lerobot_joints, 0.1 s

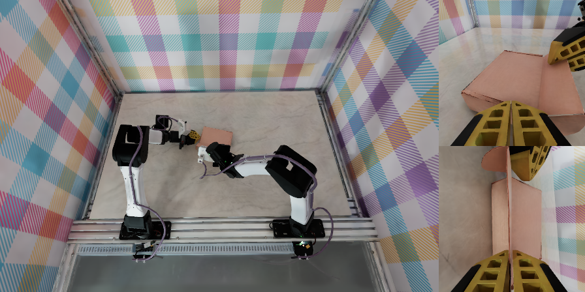R joints 53 110 57 10 29 -47, 348 13 59, 77 20 -61, 64 -16 75, 1. L joints -5 128 68 8 73 50, 417 108 51, 9 -97 -24, -100 -9 1, 0. Camera -162 0 963, 50 0 -86, -1 -100 -1
{"right_j1.pos": 52.8, "right_j2.pos": 110.0, "right_j3.pos": 56.6, "right_j4.pos": 9.8, "right_j5.pos": 29.4, "right_j6.pos": -46.5, "right_grip.pos": 1, "left_j1.pos": -5.1, "left_j2.pos": 127.7, "left_j3.pos": 68.0, "left_j4.pos": 7.8, "left_j5.pos": 73.0, "left_j6.pos": 50.4, "left_grip.pos": 0}

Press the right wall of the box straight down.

{"right_j1.pos": 52.6, "right_j2.pos": 109.2, "right_j3.pos": 57.5, "right_j4.pos": 7.9, "right_j5.pos": 29.0, "right_j6.pos": -46.3, "right_grip.pos": 0, "left_j1.pos": -5.1, "left_j2.pos": 127.8, "left_j3.pos": 68.0, "left_j4.pos": 8.0, "left_j5.pos": 73.0, "left_j6.pos": 50.4, "left_grip.pos": 0}
